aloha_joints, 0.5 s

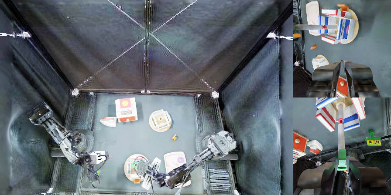R joints 32 13 -14 -37 70 67, -171 16 277, 29 59 -75, -89 46 2, 12. L joints -44 -31 39 32 64 25, -108 207 233, 10 -57 -82, -14 81 -58, 0. Camera -224 9 1256, 44 -1 -90, 1 -100 2
[-0.773, -0.535, 0.672, 0.552, 1.116, 0.441, 0.00, 0.561, 0.231, -0.247, -0.646, 1.221, 1.172, 0.19]

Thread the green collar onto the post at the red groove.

[-0.773, -0.535, 0.672, 0.552, 1.116, 0.441, 0.00, 0.561, 0.233, -0.190, -0.657, 1.184, 1.208, 0.00]
